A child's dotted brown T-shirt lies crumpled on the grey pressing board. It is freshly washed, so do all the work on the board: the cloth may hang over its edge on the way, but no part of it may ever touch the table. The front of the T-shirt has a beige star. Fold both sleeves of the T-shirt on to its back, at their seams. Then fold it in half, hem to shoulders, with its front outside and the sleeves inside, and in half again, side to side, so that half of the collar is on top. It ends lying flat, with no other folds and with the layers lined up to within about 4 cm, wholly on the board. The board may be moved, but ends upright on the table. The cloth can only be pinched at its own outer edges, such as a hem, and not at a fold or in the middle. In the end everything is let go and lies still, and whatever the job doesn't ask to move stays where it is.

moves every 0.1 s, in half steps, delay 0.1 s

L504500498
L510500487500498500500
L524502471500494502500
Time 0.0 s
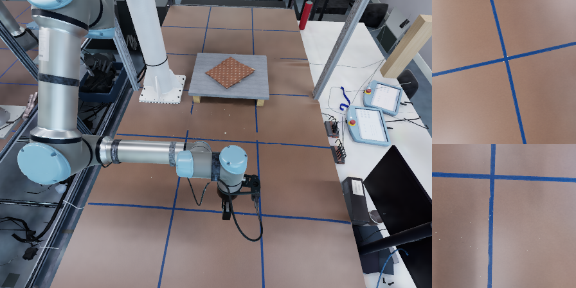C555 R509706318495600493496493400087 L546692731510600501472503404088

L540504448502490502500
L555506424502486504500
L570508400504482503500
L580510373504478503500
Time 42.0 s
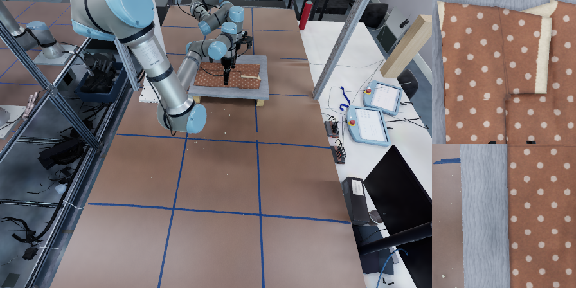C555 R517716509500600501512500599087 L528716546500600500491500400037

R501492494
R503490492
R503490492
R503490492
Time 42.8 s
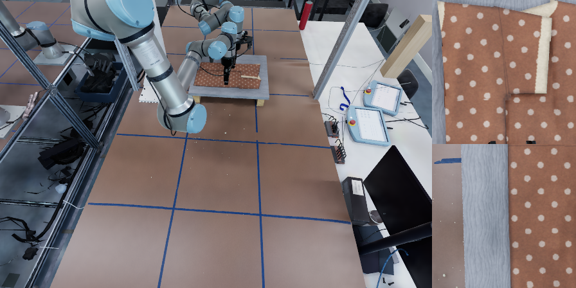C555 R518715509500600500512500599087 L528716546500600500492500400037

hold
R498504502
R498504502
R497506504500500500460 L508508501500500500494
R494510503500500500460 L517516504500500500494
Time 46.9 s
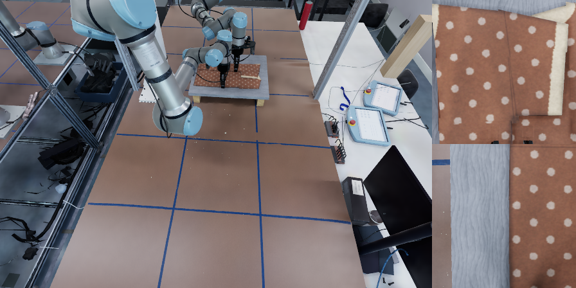C555 R512726510500600500510500600031 L533724547500600500492500400031

L496502499
R500502500500500500479 L498502500500500500483
R500500500500500500488 L500500500500500500488
R500500500500500500488 L500500500500502500488
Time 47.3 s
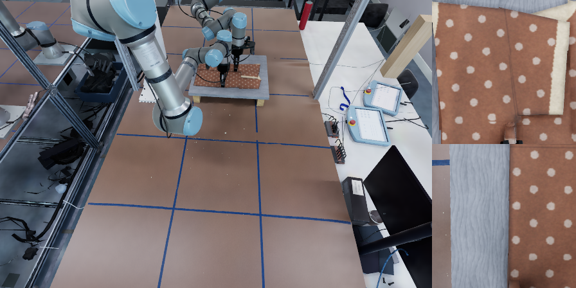C555 R512726510500600500510500600012 L533724547500600500493500400012

R500500500500500500488 L500500500500500500488
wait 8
R501488504498500500490 L501488504498500500490
R501476506496500501490 L501476506496500501490
R501466510 L501464510
R502454514494498501490 L504456514494500501490
R504450516 L504452514494500501490
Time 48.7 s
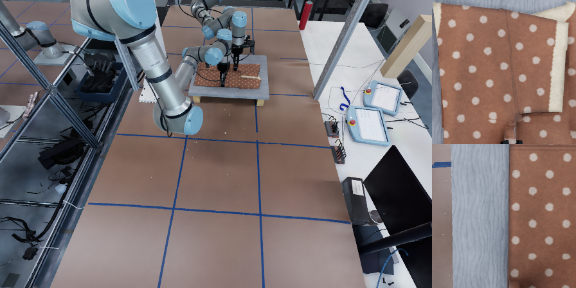C555 R512724510500600499510501599012 L533722548500600499493499400012

R504448516494500499490 L504452516494500501490
R506448515 L504450516492500501490
R504450514494500499490 L504454514494500499490
R505454520492500501490 L503458520490500499490
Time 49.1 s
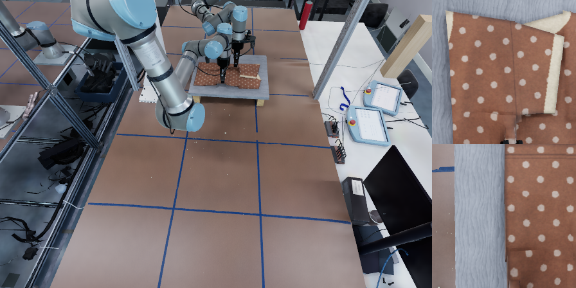C555 R512719512499600496510504599012 L533717549499600497493497400012

R505458526490500501490 L504462528488500500490
R506460531488500502490 L504466534486502500490
R506464533486500500490 L505468538486502500490
R507466535484500500490 L505468538484500502490
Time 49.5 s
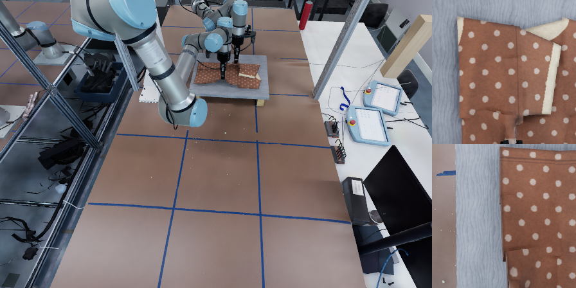C555 R512714514499600492510508599012 L533712552499600492492492401012

R503466538484500500490 L505470540484500502490
R503468540484500500490 L505470540484500502490
R503468538486500502490 L505470538484500500490
R503476540486500502490 L503478540484500500490
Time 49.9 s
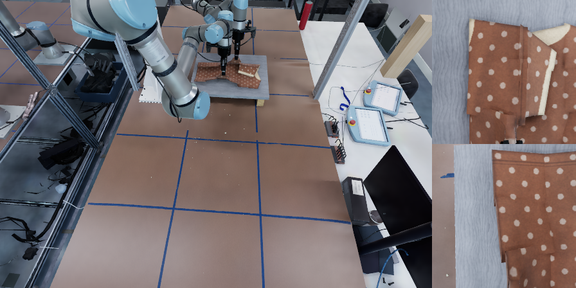C555 R513711518499599486510514599012 L533710556499599487492487401012

R501482542486500502490 L503484542484500500490
R502488546486498502490 L504490544484500500490
R502490548484498500490 L504494546484500500490
R502492550484498500490 L506496548484500500490
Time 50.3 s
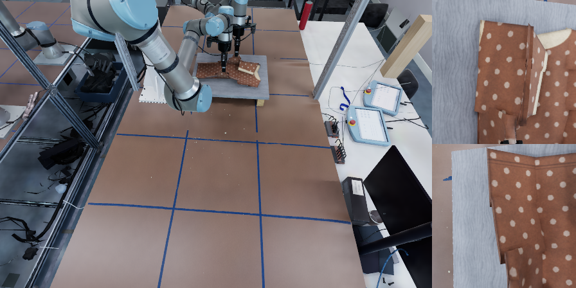C555 R513708523498598480510521597012 L534707562498598479492479402012

R502494550484500500490 L506498548484500500490
R504494550484500502490 L506498548484500502490
R504494548486500502490 L504498546486500502490
R504498544486500502490 L503502542486500502490
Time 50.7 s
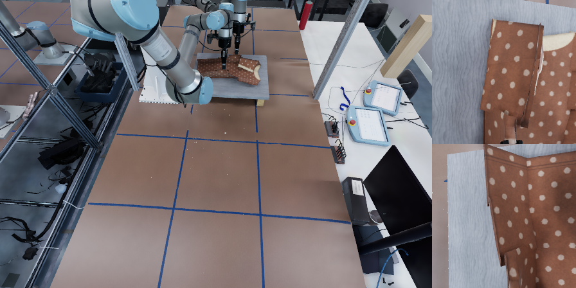C555 R514708529498596473509527596012 L534708568498596473493473404012

R503504540488500502490 L503506538488500502490
R503506536490500501490 L504510534490500499490
R502510534492500501490 L504512532490500499490
R502510530492500499490 L504514528492500499490
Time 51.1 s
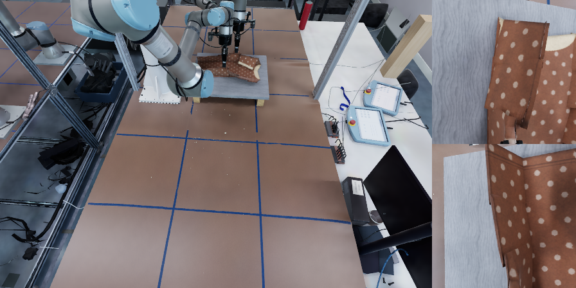C555 R514708534497595468509532594012 L534708572497595468493468406012

R502508528494500499490 L503512526492500501490
R501508526494500499490 L505512524494500501490
R501506524 L505510522
R501506522496500501490 L505510520494500501490
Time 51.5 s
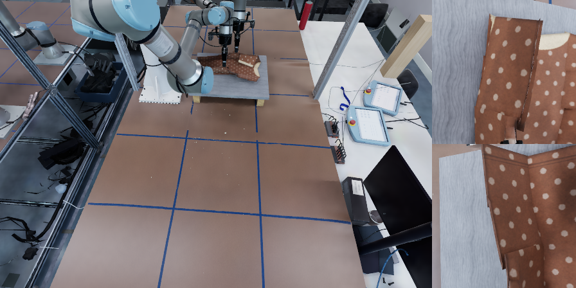C555 R515710536497594465509535593012 L535710575497594465493465407012

R501506520 L504508518
R500504518496500501490 L504508516
R500504516 L504506514
R500502514 L504506512496500501490
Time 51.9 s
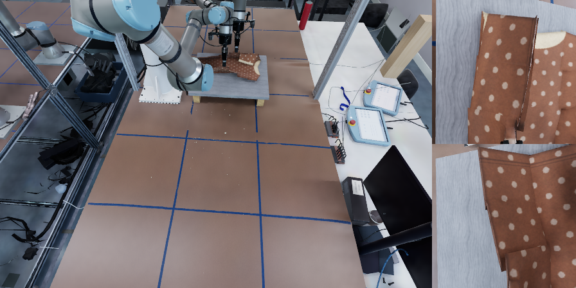C555 R515711538497593463509537592012 L535711577497593463493463407012

R500502514496500501490 L504504512
R500502514 L503504510
R502502512 L503504510
R502500512 L503504510498500500490
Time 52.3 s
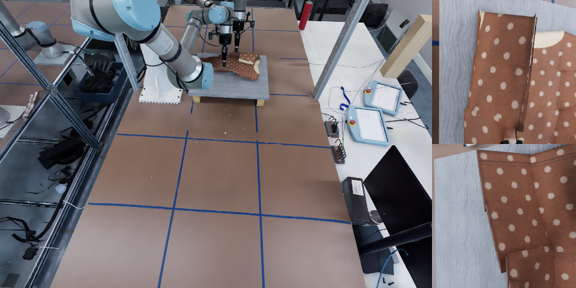C555 R515711540497592462509538592012 L535712578497592462493462408012

R501500510 L501504510
R502500512498498500490 L501504510498500500490
R500500512 L503504508
R500500512 L503504508496500499490
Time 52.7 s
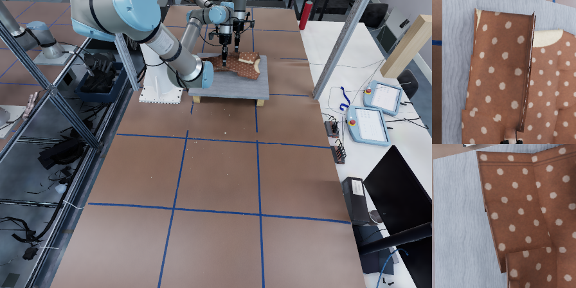C555 R515712541497592461509539591012 L535712579497592461493461408012

R500500512 L503502508
R499500510 L503502508
R501500510498500500490 L503502510
R501500510 L503502508
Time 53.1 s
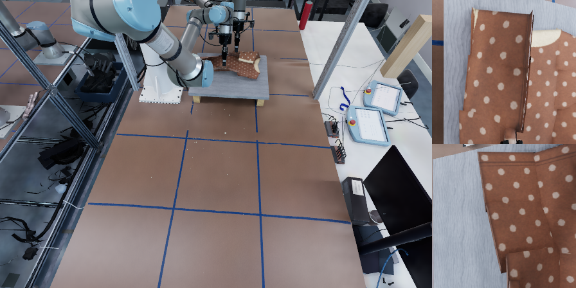C555 R515712541497592460509540591012 L535713580497592460492460409012

R501500510 L503502506
R501498508 L502502504
R499498506 L502500504
R499498504
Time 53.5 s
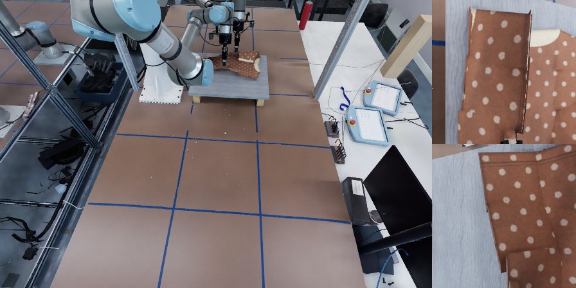C555 R515713542496591459509541591012 L535713581497591460492460409012

R499496504
R501496504
R501498504
hold
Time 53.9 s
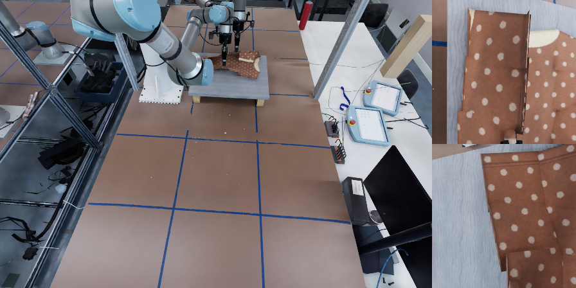C555 R515712543497591459509541591012 L535713581497591460492460409012

hold
hold
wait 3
R500500498500500500525 L500500498498500500525
R500500498500500500525 L500500498498500500525
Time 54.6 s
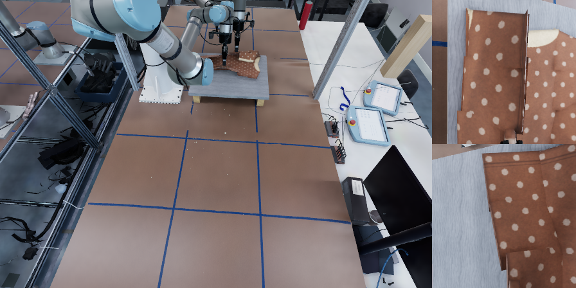C555 R515712543497591460509541591012 L535713581497591460492460409012

R500500498500500500525 L500500498498500500525
R500500498500500500525 L500502500500500500525
R500500498500500500519 L500502500500500500516
hold
